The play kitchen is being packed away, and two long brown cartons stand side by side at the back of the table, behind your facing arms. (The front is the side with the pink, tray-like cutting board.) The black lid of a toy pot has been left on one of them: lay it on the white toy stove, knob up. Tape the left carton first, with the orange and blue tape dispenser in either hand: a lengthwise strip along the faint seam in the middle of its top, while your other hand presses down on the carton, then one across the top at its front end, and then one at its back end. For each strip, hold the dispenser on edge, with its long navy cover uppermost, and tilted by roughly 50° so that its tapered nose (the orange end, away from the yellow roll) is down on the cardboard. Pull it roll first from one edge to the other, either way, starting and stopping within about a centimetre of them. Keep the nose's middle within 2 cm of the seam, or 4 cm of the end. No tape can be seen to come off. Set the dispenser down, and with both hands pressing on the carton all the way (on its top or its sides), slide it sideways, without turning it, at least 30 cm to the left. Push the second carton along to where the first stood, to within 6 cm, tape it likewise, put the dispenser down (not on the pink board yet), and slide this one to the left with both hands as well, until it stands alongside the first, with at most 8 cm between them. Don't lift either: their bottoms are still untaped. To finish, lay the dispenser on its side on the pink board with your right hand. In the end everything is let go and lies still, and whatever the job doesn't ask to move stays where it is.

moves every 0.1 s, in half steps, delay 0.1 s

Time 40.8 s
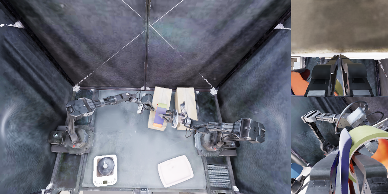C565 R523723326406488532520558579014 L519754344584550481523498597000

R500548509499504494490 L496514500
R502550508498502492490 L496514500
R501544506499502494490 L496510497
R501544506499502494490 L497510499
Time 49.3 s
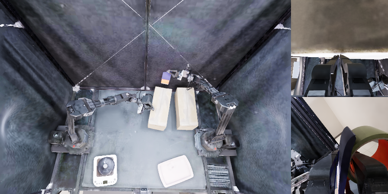C565 R540721409406490534524554581016 L519754344584550481523498597000

R509480441482526475490 L496514497
R500496432479528473490 L496514497
R493510424479528473490 L496512497
R494516421479530473490 L496514497
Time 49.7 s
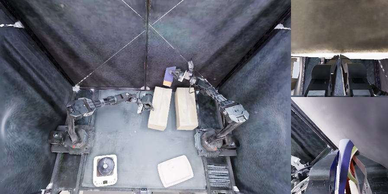C565 R542714399414507551546556569016 L519754344584550481523498597000

R495522419479532473490 L497512499
R496526416480532475490 L496512497
R495528439485522481490 L496514500
R495534439486520482490 L496514497
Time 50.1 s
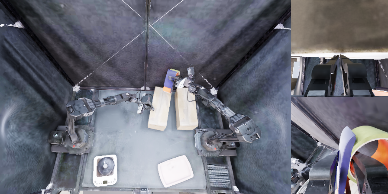C565 R541712385426522564563555554016 L519754344584550481523498597000

R494538433487524480490 L496512497
R491534428487522480490 L497512499
R484538420488520482490 L496512500
R488540422491524482490 L496514497
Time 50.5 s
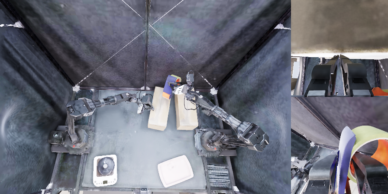C565 R540713374438531572574555540016 L519754344584550481523498597000

R489538420496524480490 L497512499
R489530445500514479490 L496512497
R490534448501514481490 L496514497
R492536443503520480490 L497512499
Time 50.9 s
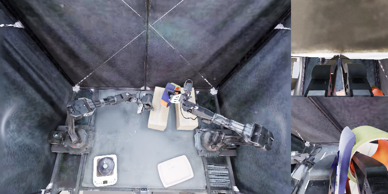C565 R539715363450536579581551529016 L519754344584550481523498597000

R482534424504522478490 L496514497
R482530446506514481490 L497512499
R481528451510518481490 L496514497
R479528448516524480490 L497512499
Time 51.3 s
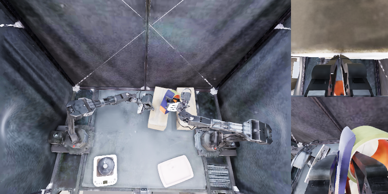C565 R537717352462537584587546519015 L519754344584550481523498597000

R472524440518520479490 L496512500
R467520438523520479490 L496512497
R470520444529528478490 L496514497
R469520442534530479490 L496514497
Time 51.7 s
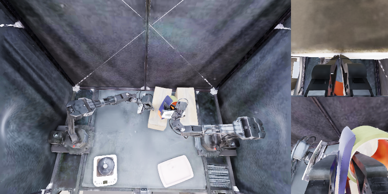C565 R533720342478532592593537509015 L519754344584550481523498597000

R467518443538530482490 L496512500
R467516452540530485490 L496512497
R467514454540530490490 L497512499
R466512462540532494490 L497512499
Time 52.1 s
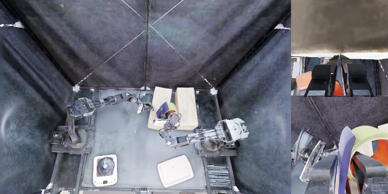C565 R528722334499515599595531497015 L519754344584550481523498597000

R464512463540532499490 L496514497
R463514470538532503490 L496512497
R463512474535532506490 L496514497
R458514481529532512490 L496512500
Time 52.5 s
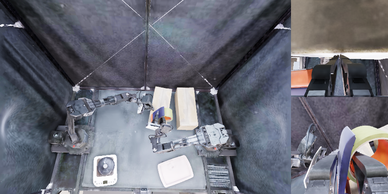C565 R522723329519497598592537484015 L519754344584550481523498597000

R455516488525530516490 L496512500
R470510495519520510490 L497512499
R486518499513510502490 L496514497
R495526498510502497490 L497512499
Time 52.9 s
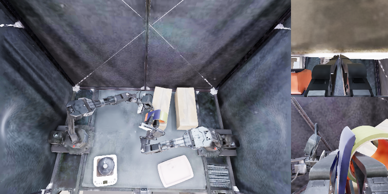C565 R517725328532492594585547475015 L519754344584550481523498597000

R495522496509500495490 L497512499
R498522496506500494490 L496514497
R501524497506500494490 L496514497
R499520498506500494490 L496512500
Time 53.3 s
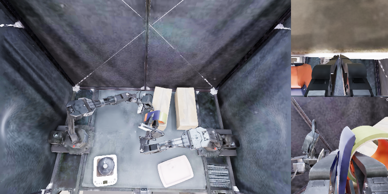C565 R517728328533492594584548475015 L519754344584550481523498597000

R498520496507500492490 L496512500
R498524496507500492490 L496512500
R499526498508500494490 L497512499
R502524499508500494490 L497512499
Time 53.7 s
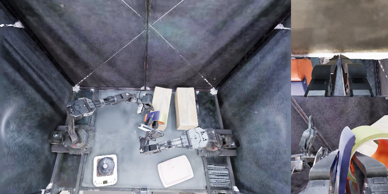C565 R517730328533492594584548475015 L519754344584550481523498597000

R500520500508498494490 L496512497
R501516497507498492490 L496514497
R502514499507500492490 L496512500
R502512499507500492490 L497512499
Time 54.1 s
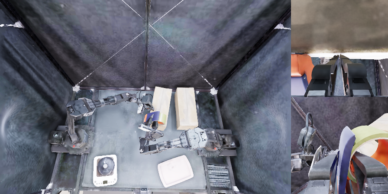C565 R517732328533492594584548475015 L519754344584550481523498597000

R501510497507500492490 L496514497
R501510497507498492490 L496512497
R502508499508500494490 L497512499
R502506499506500494490 L496514497
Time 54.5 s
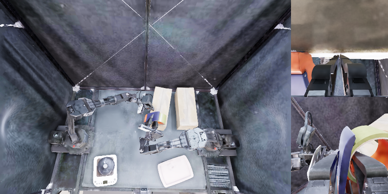C565 R517732328533490594585547476015 L519754344584550481523498597000

R502506499 L497512499
R502504499 L496512497
R502506499 L496512497
R502506499 L496512497
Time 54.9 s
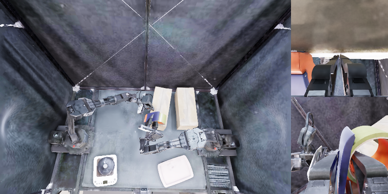C565 R517732328532487594585547477015 L519754344584550481523498597000

R500506500 L496512500
R500504500 L497512499
L497512499
L498514496
L497512499
L496512500
L497510499
L496512497
L497510499
L497512499
L496514500
L497512499
R502506499 L496512497
R502512499 L497512499
R500510500 L497512499
R500512500 L496514500
R500510500 L496514497
R499510498 L497512499
R500510500 L497512499
R500510500 L496512497
R500510500 L496514497
R500510500 L496512497
R500510500 L496512497
R500510500 L497512499
R500510500 L496512497
R500510500 L497512499
R500510500 L497512499
R511506499 L497512499
R524504498 L497510499
R544504493 L496514497
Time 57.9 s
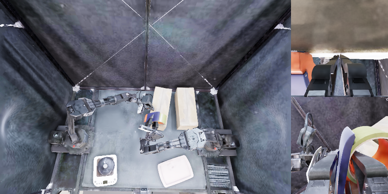C565 R518733328532486594585548478016 L519754344584550481523498597000

R560504488498502496490 L497512499
R576504484501502497484 L496512497
R582502479501502497483 L497512499
R560500484499502498483 L497512499
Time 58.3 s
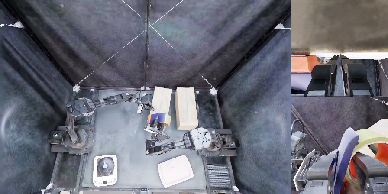C565 R529734326532485594586547479019 L519754344585550481523498597000

R560500484 L497512499
R570500483 L497512499
R553500485 L497512499
R558500485 L497512499
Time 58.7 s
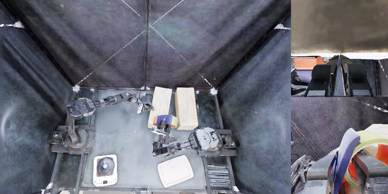C565 R539734323532485594585547478019 L520754344585550481523498597000

R568500484 L497512499
R553500485 L497512499
R550500487 L496512500
R554500487 L496512497
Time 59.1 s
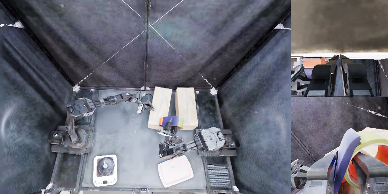C565 R548734321532485593585547478020 L520754344585550481523498597000

R550500487 L496512500
R539500488 L497512499
R523492492 L496514497
R512482496 L496514497
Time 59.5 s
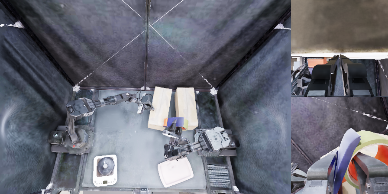C565 R555734320533485593586546477019 L520754344585550481523498597000

R504454498 L497512499
R499430498 L497512499
R497418538504494507485 L496512500
R496416577506492511485 L497510499
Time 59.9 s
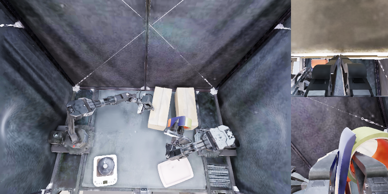C565 R556726321532486594588542477016 L520754344585550481523498597000

R495438596506494511485 L497512499
R495458596505496509490 L496512497
R490470587505494509490 L496512497
R491476559505494509490 L496512497
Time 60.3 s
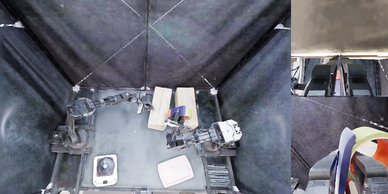C565 R556720337531487594587543477016 L520754344585550481523498597000

R489480560505494509490 L496514497
R484482568506494506490 L496514497
R484482581506494506490 L496512500
R488482563506496506490 L496512500
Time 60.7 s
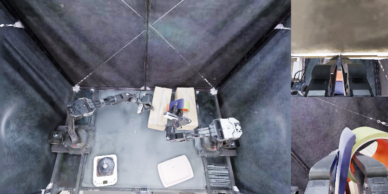C565 R555720349530487595588543478016 L520754344585550481523498597000

R482484560506494508490 L496514497
R474486566506492508490 L497512499
R470488580506494508490 L496514497
R476486561506496508490 L496514500
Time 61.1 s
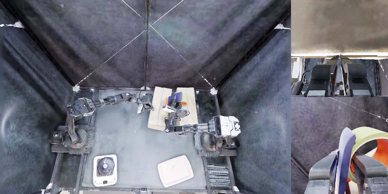C565 R553721360529488595588543479016 L520754344585550481523498597000

R473486560506496508490 L496514497
R465486566506494508490 L496514500
R461488580506494506490 L496514500
R471486561507496505490 L496514497
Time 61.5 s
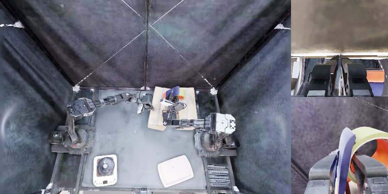C565 R549722371528489595588544480016 L520754344585550481523498597000

R467486556508494507490 L496514497
R456486562508494507490 L496514497
R450488572508494507490 L496512500
R464486556506496506490 L496514500
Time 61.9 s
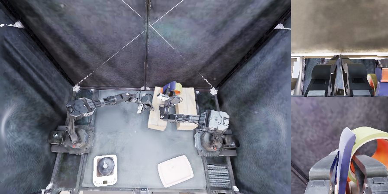C565 R544725382527489596588544481016 L520754344585550481523498597000

R458484552506494508490 L496514497
R444484553508494507490 L497512499
R437486556508494507490 L496514497
R452482546508496507490 L497512499
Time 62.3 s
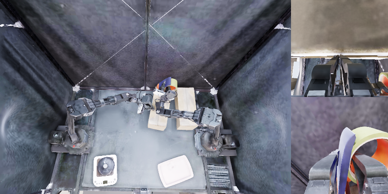C565 R537727390525489596588543482016 L520754344585550481523498597000

R469488528508496507490 L496514497
R482494512508496507490 L496514500
R489498506508496507490 L496514497
R490496503509496509490 L496514497
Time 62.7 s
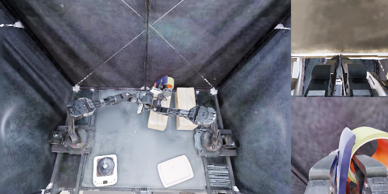C565 R534731393525490596588543482015 L520754344585550481523498597000

R490496503508498507490 L497512499
R492498502507498505490 L496514500
R493500504505496504490 L496510497
R493504504505496504490 L496512497
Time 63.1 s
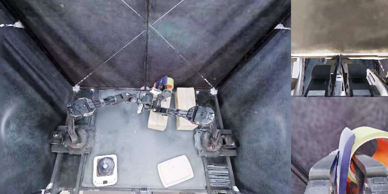C565 R534731393525487596588545483015 L520754344585550481523498597000

R493508504503496505490 L496514497
R492514502 L496512497
R492522502 L496514500
R492522502 L496514500
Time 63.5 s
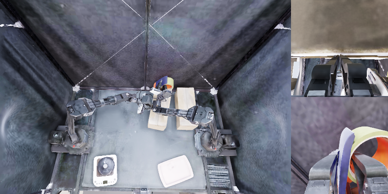C565 R534731394525485596587546484015 L520754344585550481523498597000

R492518502 L497512499
R490516503 L496514497
R492514502 L497512499
R492516502 L496514497
R490518503 L497512499
R492514502 L496514497
R492516502 L496514497
R492516502 L496512497
R493514504 L496512500
R490516503 L496512500
R492516502 L497512499
R492516502 L496514497
R492516502 L497512499
R490500503 L496514497
R488488504 L496512500
R488498504 L496512497
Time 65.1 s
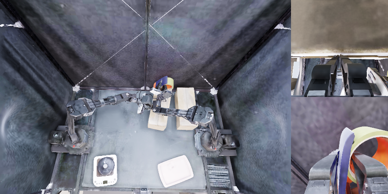C565 R534732394525485596587546484015 L520754344585550481523498597000

R490506503 L496514497
R504506503501502502490 L497512499
R518504504501506502490 L496514497
R537506496503508501490 L496512497
